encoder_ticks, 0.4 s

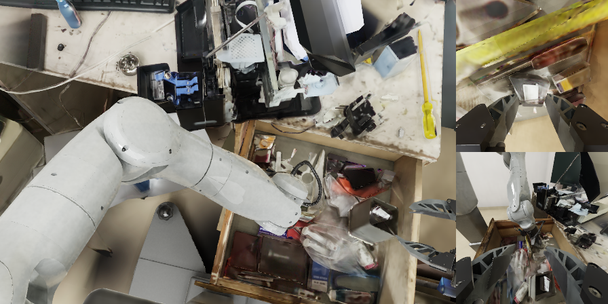R joints -92 17 44 -99 70 -41 57, 268 -307 134, 18 86 -47, 98 -21 1, 55. L joints 24 -95 38 -73 49 2 -54, 372 -99 -141, 43 -6 -90, 31 95 8, 36. Camera 113 -19 786, 30 8 -95, 24 -97 0
1000,2247,2547,920,2850,1578,2697,55,2317,972,2478,1223,2607,2070,1438,36

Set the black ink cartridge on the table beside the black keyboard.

1000,2247,2547,920,2850,1578,2697,55,2306,977,2474,1199,2603,2075,1426,28
